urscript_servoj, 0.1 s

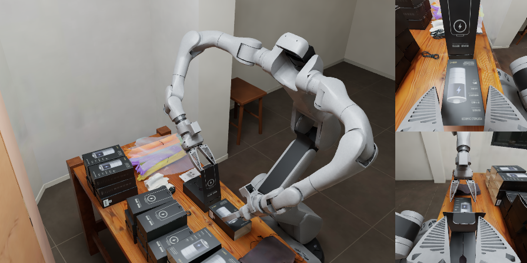R joints 61 -72 -155 -108 50 19 39, 370 -89 218, -4 81 -59, 100 5 0, 67. L joints -44 69 145 -109 -41 -6 -26, 364 112 96, 2 -66 -75, -100 -4 0, 113. Base. Head 0 49. Camera 1180 1017 1353, -47 -68 -56, -83 56 0
servoj([1.0641, -1.2482, -2.6988, -1.8918, 0.8694, 0.3386, 0.6750]) # right
rq_move(113) # right
servoj([-0.7759, 1.2052, 2.5229, -1.9063, -0.7239, -0.1003, -0.4489]) # left
rq_move(15) # left
set_base([0.000, 0.000, 0.0000])
set_head([0.0000, 0.8569])

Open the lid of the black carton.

servoj([1.0447, -1.2333, -2.6880, -1.8966, 0.8776, 0.3487, 0.6566]) # right
rq_move(114) # right
servoj([-0.7776, 1.2031, 2.5256, -1.9063, -0.7252, -0.1014, -0.4474]) # left
rq_move(12) # left
set_base([0.000, 0.000, 0.0004])
set_head([0.0000, 0.8551])
